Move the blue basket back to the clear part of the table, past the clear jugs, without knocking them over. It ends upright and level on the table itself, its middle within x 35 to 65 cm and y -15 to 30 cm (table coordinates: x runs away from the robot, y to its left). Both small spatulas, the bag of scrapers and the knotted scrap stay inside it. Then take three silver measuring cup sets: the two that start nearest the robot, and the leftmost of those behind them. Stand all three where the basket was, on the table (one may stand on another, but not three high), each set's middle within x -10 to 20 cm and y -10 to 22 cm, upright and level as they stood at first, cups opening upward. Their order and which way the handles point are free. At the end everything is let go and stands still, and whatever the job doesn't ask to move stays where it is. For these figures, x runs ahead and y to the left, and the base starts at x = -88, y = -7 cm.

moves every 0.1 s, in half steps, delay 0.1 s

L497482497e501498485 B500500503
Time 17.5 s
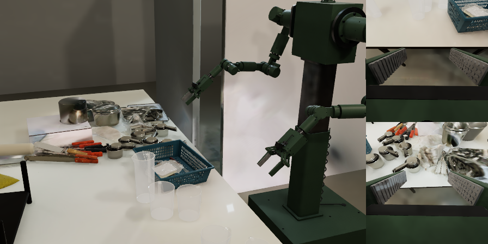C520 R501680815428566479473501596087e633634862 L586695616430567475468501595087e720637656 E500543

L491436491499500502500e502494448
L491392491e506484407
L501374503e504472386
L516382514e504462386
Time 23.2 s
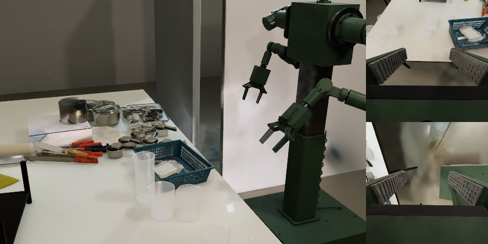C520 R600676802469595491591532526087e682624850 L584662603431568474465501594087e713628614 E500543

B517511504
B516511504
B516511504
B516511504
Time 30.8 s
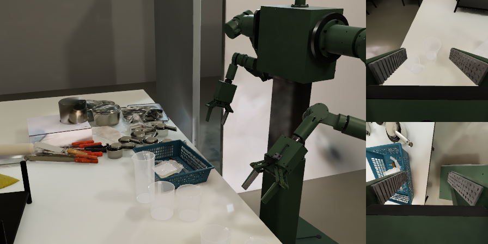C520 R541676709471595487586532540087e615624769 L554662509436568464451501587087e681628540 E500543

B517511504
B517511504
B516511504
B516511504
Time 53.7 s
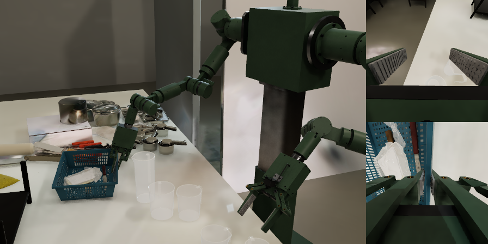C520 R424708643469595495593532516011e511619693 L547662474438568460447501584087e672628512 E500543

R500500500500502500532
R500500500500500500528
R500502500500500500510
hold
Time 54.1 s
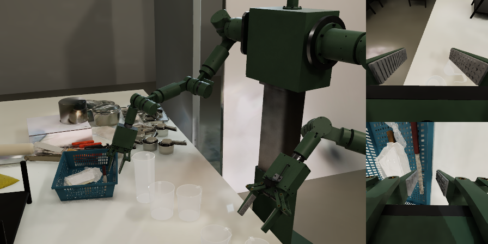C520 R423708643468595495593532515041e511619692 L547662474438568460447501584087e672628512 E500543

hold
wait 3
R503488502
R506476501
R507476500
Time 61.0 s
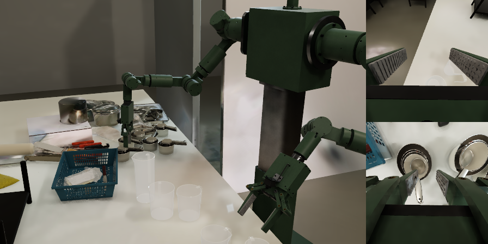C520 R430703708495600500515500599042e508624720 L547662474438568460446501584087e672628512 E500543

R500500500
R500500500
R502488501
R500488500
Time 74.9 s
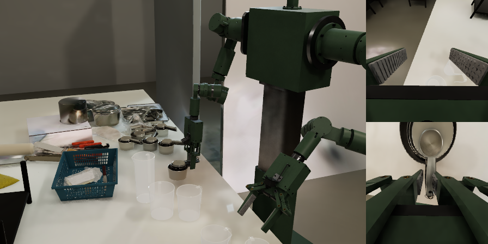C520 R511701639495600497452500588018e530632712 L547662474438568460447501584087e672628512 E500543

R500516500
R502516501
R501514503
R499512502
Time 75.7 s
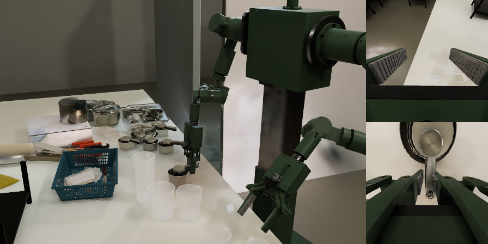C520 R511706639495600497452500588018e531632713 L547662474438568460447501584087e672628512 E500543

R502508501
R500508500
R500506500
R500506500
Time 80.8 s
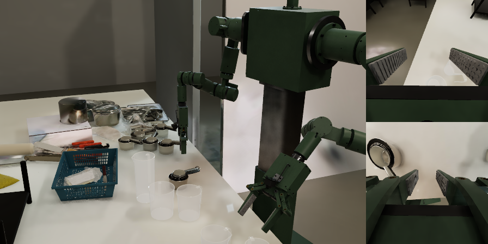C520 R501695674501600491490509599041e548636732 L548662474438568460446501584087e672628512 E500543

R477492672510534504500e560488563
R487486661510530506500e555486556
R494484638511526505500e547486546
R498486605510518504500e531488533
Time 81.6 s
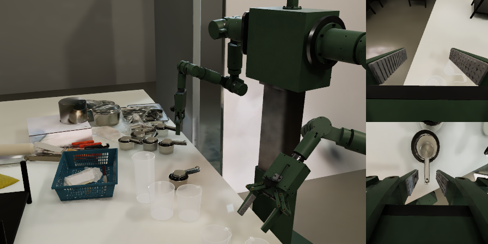C520 R496691721495600501521500598041e564632749 L547662474438568460447501585087e672628512 E500543

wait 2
R500512500
R498524499500498500500
R500528500
R500528500500498500500
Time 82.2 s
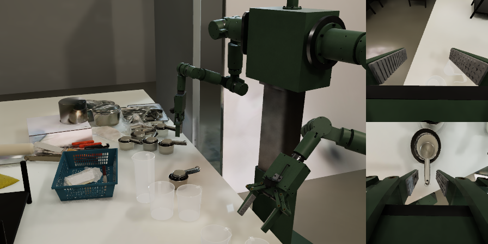C520 R496695721494600501521500598041e565631749 L547662474438568460447501585087e672628512 E500543

R500526500500496500500
R502526501
R502524501
R500514500
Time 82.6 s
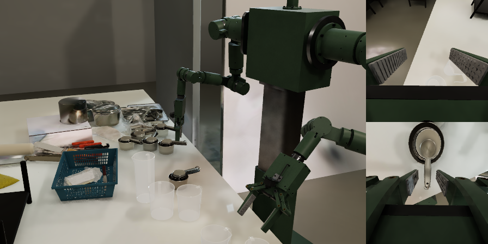C520 R496700721494600501519500598041e567631750 L547662474438568460447501585087e672628512 E500543

R500512500
R500516500
R502516501
R502514501
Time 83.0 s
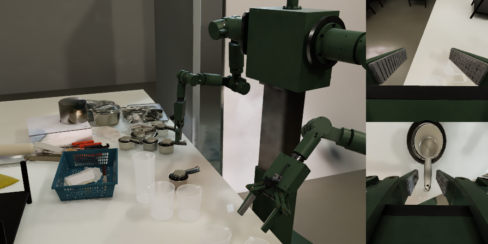C520 R495704721494600501519500598041e567631750 L547662474438568460447501585087e672628512 E500543

R502514501
R502512501
R502510501
R500510500
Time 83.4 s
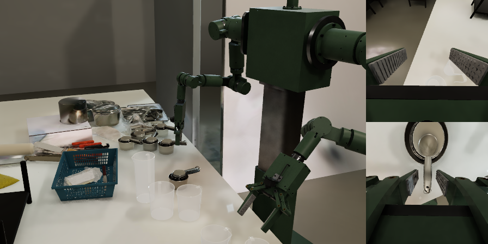C520 R496706721494600501519500598041e568631750 L547662474438568460447501585087e672628512 E500543

R500510500
R500508500
R502508501
R502508501
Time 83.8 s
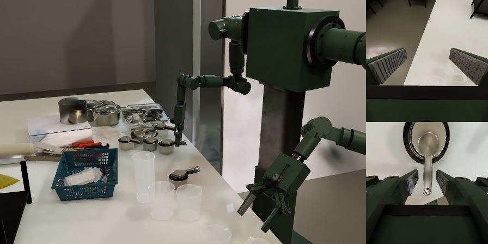C520 R496708721494600501519500598041e568631750 L547662474438568460447501585087e672628512 E500543

R502506501
R500506500
R500506500
R500504500
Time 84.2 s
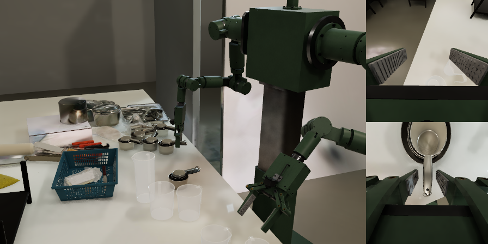C520 R496709721494600501519500598041e569631750 L547662474438568460447501585087e672628512 E500543

R500504500
R500506500
R502506501
R502504501
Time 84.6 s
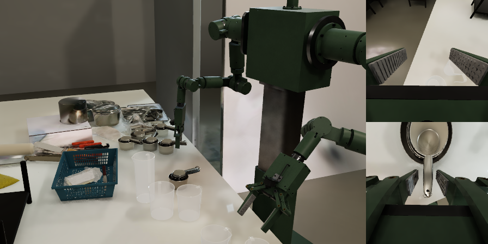C520 R496710721494600501519500598041e569631750 L547662474438568460447501585087e672628512 E500543

R500504500
R500506500
R500506500
hold
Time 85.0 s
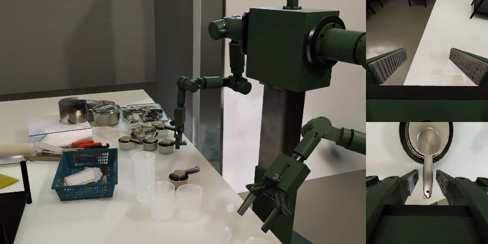C520 R496711721494600501519500598041e569631750 L547662474438568460447501585087e672628512 E500543

hold
hold
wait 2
R500500500499500497460
R500500500498500499460
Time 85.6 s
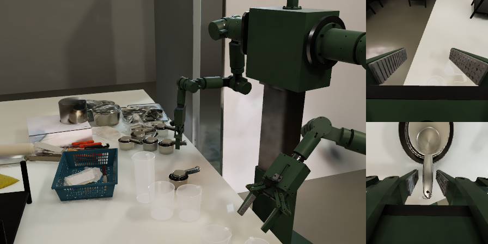C520 R496711721496600501519500598030e569631750 L547662474438568460447501585087e672628512 E500543

R497500501499500502470
R502502501501500498483
R500500500501500498483
R500500500500500500483
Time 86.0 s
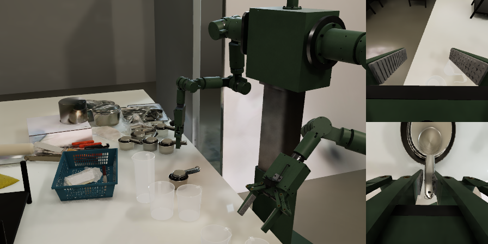C520 R496711721495600501519500598018e568631749 L547662474438568460447501584087e672628512 E500543

hold
hold
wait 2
R503490499
R504478498
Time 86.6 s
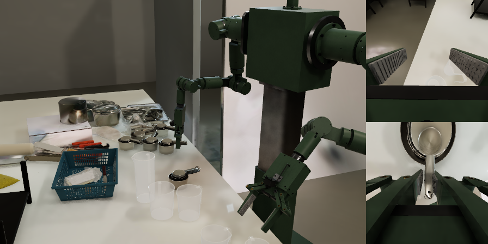C520 R496710721495600501519500598018e568631750 L547662474438568460447501584087e672628512 E500543

R504474498
R504472498
R504472498
R502478497
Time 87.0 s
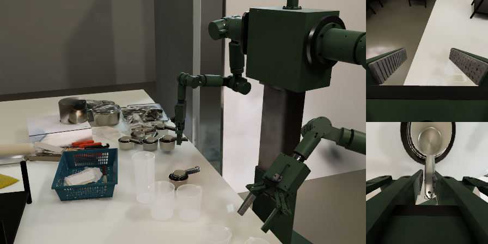C520 R497704721495600501519500598018e568631750 L547662474438568460447501584087e672628512 E500543

R499480497
R498476499
R498472499
R498472499
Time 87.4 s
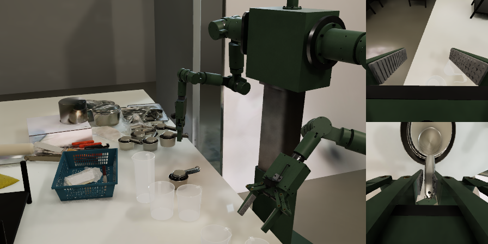C520 R497700720496600501519500598018e567631750 L547662474438568460447501584087e672628512 E500543

R498474499
R498478499
R498476499
R498474499
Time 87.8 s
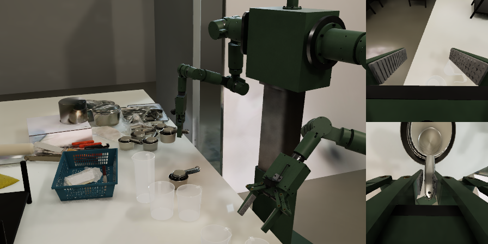C520 R498694720496600501519500598018e565632749 L547662474438568460447501584087e672628512 E500543

R498474499
R498474499
R497472498
R497478498
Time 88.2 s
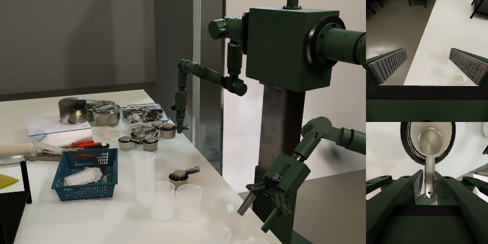C520 R498688720496600501519500598018e563632749 L547662474438568460447501584087e672628512 E500543

R498490499
hold
hold
hold
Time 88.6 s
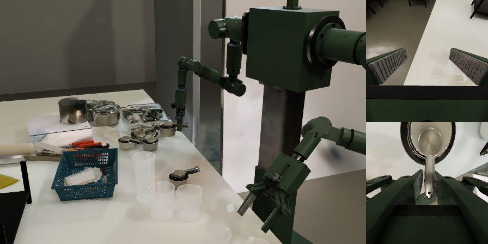C520 R497686720495600501519500598018e561633745 L547662474438568460447501584087e672628512 E500543

R502508473498494499490e495506485
R511522406497474493490e483518444
R520524331495452492490e466526396
R522510283495438497490e459522364
R519486279498432503490e456510358
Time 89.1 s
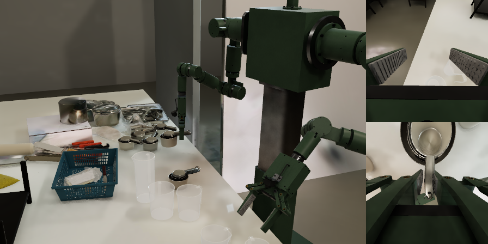C520 R501690694499600498492502600018e557636733 L547662474438568460447501585087e672628512 E500543

R511468319501442510490e463498378
R505470386502464508490e478494422
R502486454499486502490e491496469
R498498492
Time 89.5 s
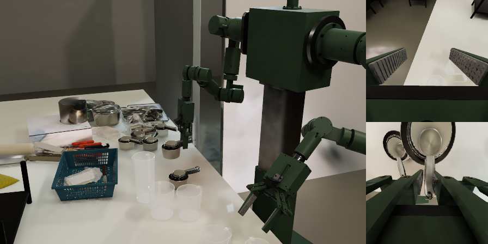C520 R503685662496600498458500591018e550636711 L548662474438568460446501584087e673628512 E500543

hold
hold
hold
R500512500
R500524500
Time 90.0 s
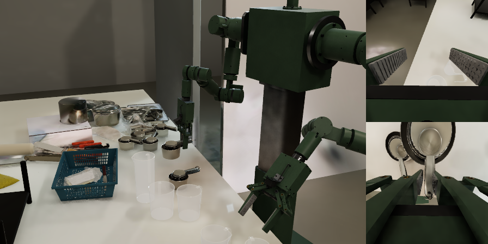C520 R503686661496600497458500591018e550636711 L548662474438568460446501584087e673628512 E500543

R502528501
R502528501
R501528503
R501522503e499502521
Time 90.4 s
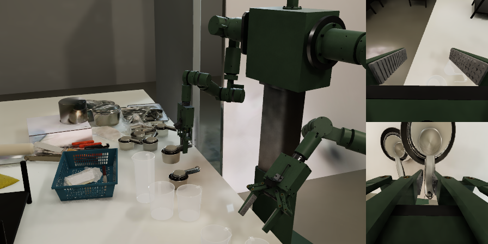C520 R503692661496600497457500591018e551636714 L548662474438568460446501584087e673628512 E500543

R502522501502500501490e497502520
R499528502
R501528503
R502524501
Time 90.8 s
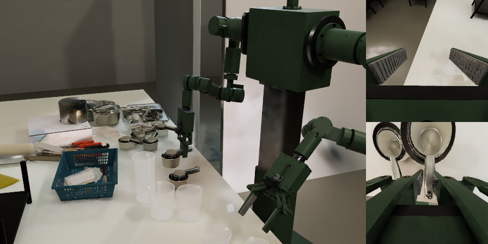C520 R503697661495600498457500590018e551636716 L548662474438568460446501584087e673628512 E500543

R502522501
R502520501
R502516501
R501514503
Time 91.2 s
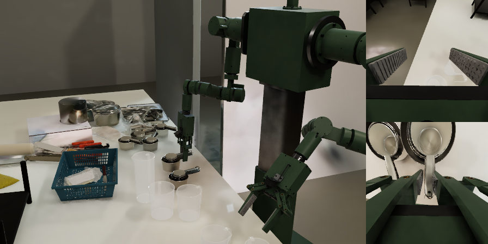C520 R503702661495600498457500590018e552637718 L548662474438568460446501584087e673628512 E500543

R501514503
R502514501
R500514500
R500512500
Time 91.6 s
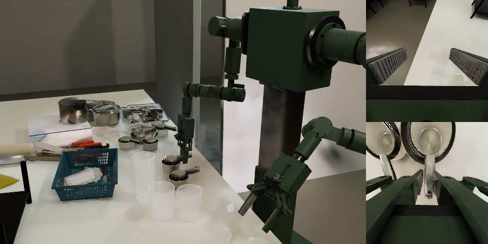C520 R503705661495600498457500590018e553637719 L548662474438568460446501584087e673628512 E500543

R502510501
R502510501
R500508500
R499508502
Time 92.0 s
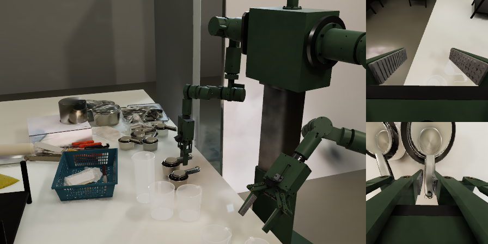C520 R503707661495600498457500590018e553637719 L548662474438568460446501584087e673628512 E500543

R500506500
R502506501
R502506501
R500506500
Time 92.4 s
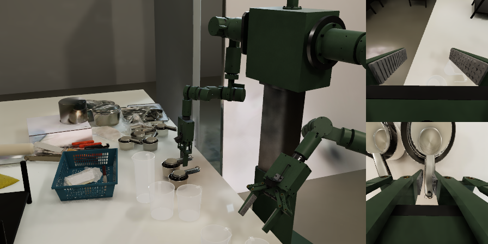C520 R503708661495600498457500590018e553637720 L548662474438568460446501584087e673628512 E500543

R500506500
R500504500
R500504500
R500506500
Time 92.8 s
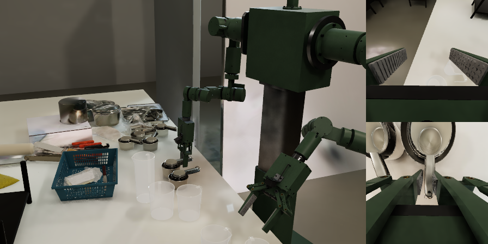C520 R503709661495600498457500590018e553637720 L548662474438568460446501584087e673628512 E500543

R502506501
R501506503
R499506502
R500504500
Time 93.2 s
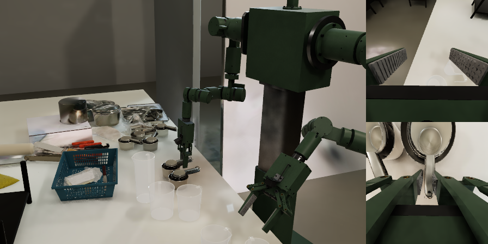C520 R503710661495600498457500590018e553637720 L548662474438568460446501584087e673628512 E500543

R500504500
hold
hold
hold
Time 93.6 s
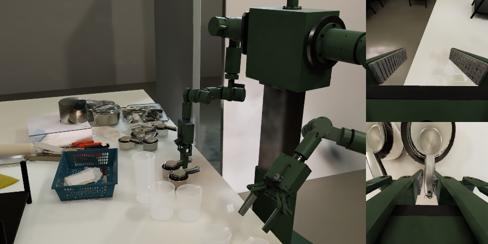C520 R503710661495600498457500590018e554637720 L548662474438568460446501584087e673628512 E500543

hold
R500500500499500502525
R500500500499500502525
R502500501500500500523
R500500500500500500508
hold
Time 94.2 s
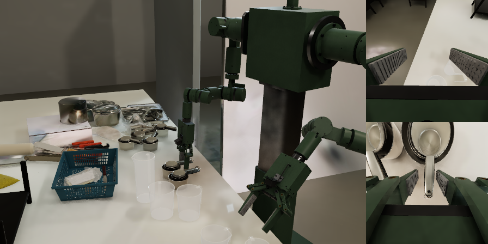C520 R503710662495600498457500590041e554637720 L548662474438568460446501584087e673628512 E500543

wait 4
R500488500
R500476500
R501474498
R499474497
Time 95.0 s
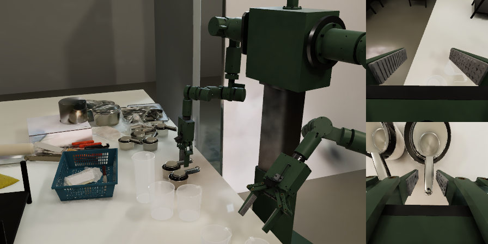C520 R503707662495600498458500591041e554637720 L548662474438568460446501584087e673628512 E500543

R498472499
R498472499
R499482497
R499482497
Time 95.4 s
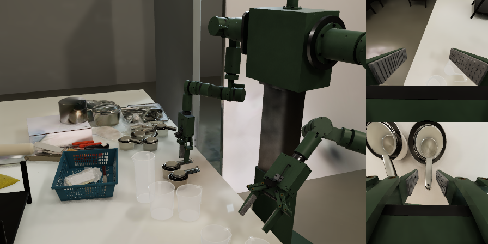C520 R503701662495600498458500591041e553637718 L548662474438568460446501584087e673628512 E500543

R500476500
R498474499
R498472499
R499472497
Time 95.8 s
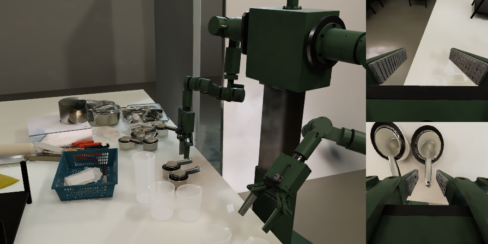C520 R503696662495600498458499591041e552636717 L548662474438568460446501584087e673628512 E500543

R499474497
R498482499
R498494499
hold
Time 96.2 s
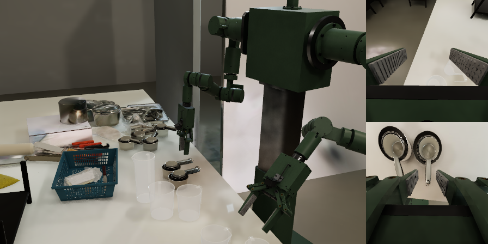C520 R503692662495600498458500591041e551636715 L548662474438568460446501584087e673628512 E500543

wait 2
R497502508e501500503
R491510530502506497500e500502512
R483520558503516495500e500502523
R473526585503524492500e503504537
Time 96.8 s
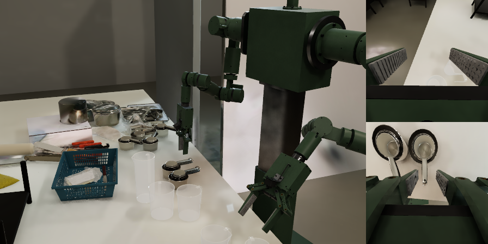C520 R501694668496600499463499593041e551637719 L548662474438568460446501584087e673628512 E500543

R469530610504528490500e502502546
R467530632504532490500e504502554
R466528649503538492500e505498560
R465522665503542495500e507496564
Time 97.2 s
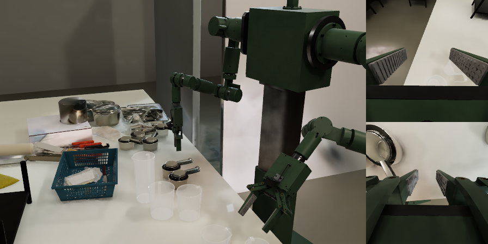C520 R493700696504600501487499599041e552637729 L548662474438568460446501584087e673628512 E500543

R469512674505542496500e507494564
R473502674503542499500e507490564
R476492674501542503500e510488563
R483482666501538506500e509486557
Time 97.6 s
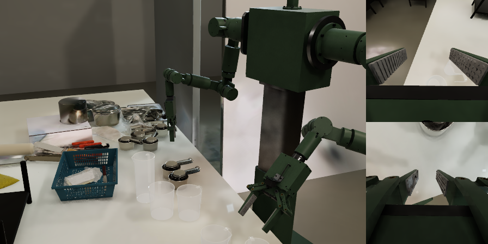C520 R487701734505600501519498598041e554635743 L548662474438568460446501584087e673628512 E500543

R485474660503536507500e508486555
R490470645502534508500e508486547
R492468622501528510500e509486539
R496470601502522508500e508488533
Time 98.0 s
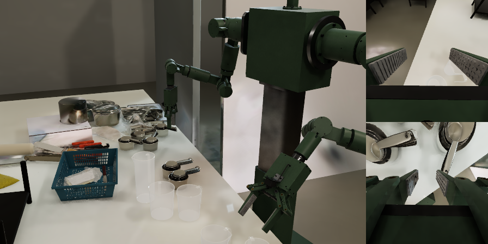C520 R485695765499600501543499590041e555632753 L548662474438568460446501584087e673628512 E500543

R498478572503516507500e505492522
R499486539501510506500e504496512
R500494514e501498506
hold
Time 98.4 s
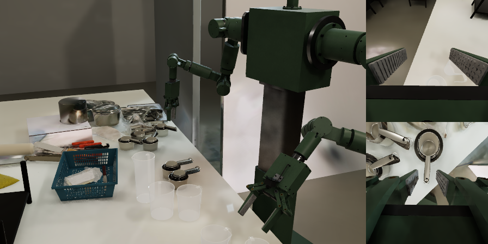C520 R484691775495600503551500586041e556630757 L548662474438568460446501584087e672628512 E500543

hold
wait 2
R498512499500502500500
R497524498500504500500
R497528498499506497500e508494514
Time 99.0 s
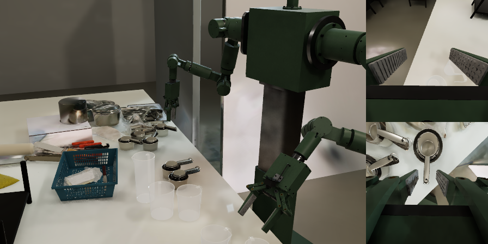C520 R484693775495600503551500586041e557630757 L548662474438568460446501584087e672628512 E500543

R498528499499506497500e507490519
R499526502500504500500
R498526499500504500500
R498524499501506498500
